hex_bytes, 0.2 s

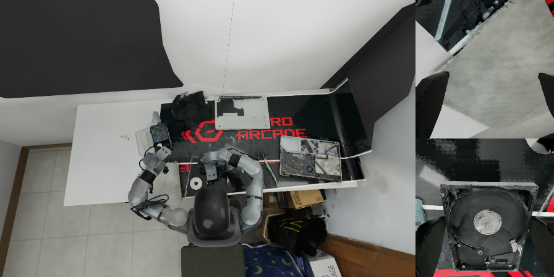R -12 1037 194, -12 99 -1, -98 -12 -14, 70. L -250 1012 177, 3 100 -1, 80 -3 -60, 81. Camera 1096, -1 95 31, 100 1 0

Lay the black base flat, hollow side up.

7FC7FA9028AF8388294AB80880B8007E18097F9001
